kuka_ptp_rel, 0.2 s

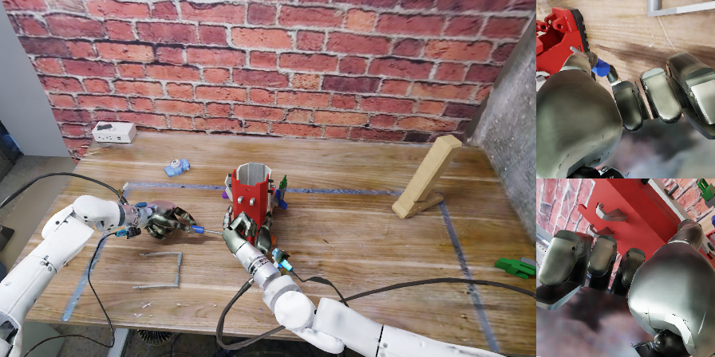R joints -24 -40 -76 -111 -155 3 29, 568 53 178, 99 -13 4, -13 -99 -1, 83, tips -11 -115 248, -10 -216 249, 12 -136 156, 36 -137 150, 50 -146 133. L joints 30 49 32 -72 -16 14 -44, 576 220 61, -29 -84 -45, 72 12 -68, 15, tips -38 158 225, -38 185 224, -16 150 130, 6 152 125, 21 163 111. Camera 35 -25 880, 68 4 -74, 7 -100 0

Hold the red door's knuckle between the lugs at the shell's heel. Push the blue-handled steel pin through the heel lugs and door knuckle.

R: PTP_REL {A1 -0.14, A2 0.42, A3 -0.16, A4 1.37, A5 -0.37, A6 -1.06, A7 -0.24}
R: GRIP(40.0)
L: GRIP(0.0)
